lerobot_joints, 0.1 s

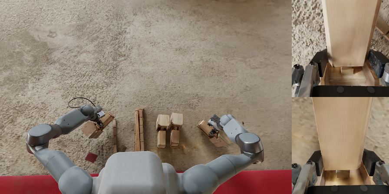R joints 4 25 -91 56 51 -19 -36, 354 -597 96, -1 0 -100, 66 -75 0, 59. L joints -10 -39 87 -75 -63 42 20, 452 333 127, 1 -6 -100, -73 -69 3, 64. Camera 53 -30 1453, 43 -2 -90, -4 -100 0
{"right_j1.pos": 3.7, "right_j2.pos": 25.2, "right_j3.pos": -91.4, "right_j4.pos": 56.4, "right_j5.pos": 51.4, "right_j6.pos": -19.2, "right_j7.pos": -36.4, "right_grip.pos": 58, "left_j1.pos": -10.5, "left_j2.pos": -39.0, "left_j3.pos": 87.1, "left_j4.pos": -75.2, "left_j5.pos": -63.2, "left_j6.pos": 42.0, "left_j7.pos": 20.4, "left_grip.pos": 63}

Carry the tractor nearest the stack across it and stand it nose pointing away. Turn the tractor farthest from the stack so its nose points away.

{"right_j1.pos": 0.7, "right_j2.pos": 25.6, "right_j3.pos": -88.5, "right_j4.pos": 54.6, "right_j5.pos": 59.2, "right_j6.pos": -24.1, "right_j7.pos": -33.1, "right_grip.pos": 18, "left_j1.pos": -16.5, "left_j2.pos": -40.2, "left_j3.pos": 97.0, "left_j4.pos": -75.5, "left_j5.pos": -106.1, "left_j6.pos": 42.5, "left_j7.pos": -11.0, "left_grip.pos": 22}
